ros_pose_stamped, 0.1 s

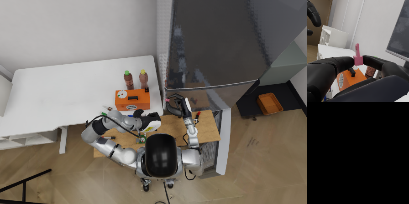R 342 -64 273, 32 92 22, 88 -38 29, 13, tips -19 107 184, -18 134 192, -18 101 111, -38 101 107, -57 105 101. L 250 61 302, 78 13 -62, -26 -82 -51, 34, tips 10 97 191, 12 147 196, 12 102 112, 31 108 109, 50 113 101. Camera -112 24 1120, 46 -1 -89, -3 -100 -1
right_pose: {position: {x: 0.3417, y: -0.0637, z: 0.2734}, orientation: {x: -0.449, y: -0.433, z: -0.698, w: 0.353}}
right_gripper: {position: 0.0134}
right_thumb: {thumb_x: -0.0190, thumb_y: 0.1068, thumb_z: 0.1842}
right_index: {index_x: -0.0179, index_y: 0.1338, index_z: 0.1919}
right_middle: {middle_x: -0.0184, middle_y: 0.1005, middle_z: 0.1112}
right_ring: {ring_x: -0.0375, ring_y: 0.1013, ring_z: 0.1072}
right_little: {little_x: -0.0568, little_y: 0.1055, little_z: 0.1014}
left_pose: {position: {x: 0.2495, y: 0.0606, z: 0.3018}, orientation: {x: -0.867, y: 0.237, z: -0.397, w: 0.185}}
left_gripper: {position: 0.0341}
left_thumb: {thumb_x: 0.0098, thumb_y: 0.0970, thumb_z: 0.1913}
left_index: {index_x: 0.0116, index_y: 0.1466, index_z: 0.1962}
left_middle: {middle_x: 0.0123, middle_y: 0.1020, middle_z: 0.1121}
left_ring: {ring_x: 0.0314, ring_y: 0.1080, ring_z: 0.1092}
left_little: {little_x: 0.0496, little_y: 0.1131, little_z: 0.1010}

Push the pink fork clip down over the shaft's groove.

right_pose: {position: {x: 0.3415, y: -0.0718, z: 0.2755}, orientation: {x: -0.438, y: -0.386, z: -0.707, w: 0.399}}
right_gripper: {position: 0.0000}
right_thumb: {thumb_x: -0.0190, thumb_y: 0.1063, thumb_z: 0.1845}
right_ring: {ring_x: -0.0376, ring_y: 0.1012, ring_z: 0.1073}
left_pose: {position: {x: 0.2441, y: 0.0512, z: 0.2922}, orientation: {x: -0.848, y: 0.270, z: -0.407, w: 0.207}}
left_gripper: {position: 0.0413}
left_thumb: {thumb_x: 0.0098, thumb_y: 0.0975, thumb_z: 0.1911}
left_index: {index_x: 0.0116, index_y: 0.1461, index_z: 0.1960}
